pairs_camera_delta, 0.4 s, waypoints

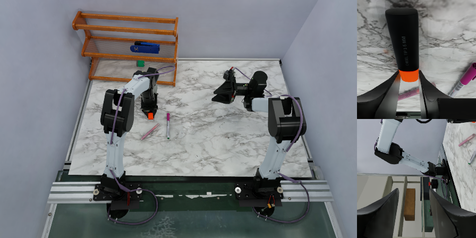R 159 -101 912, -100 -1 0, -1 48 87, 43. L -142 -18 1073, 0 49 87, 100 -3 2, 24. Camera 941, 1 -49 -87

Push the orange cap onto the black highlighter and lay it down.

R: position x=+0 y=+0 z=+0 rotation rx=+0.2 ry=+0.0 rz=+0.0 grip=-1 | L: position x=+0 y=-1 z=-2 rotation rx=+0.1 ry=-0.1 rz=-0.2 grip=-24
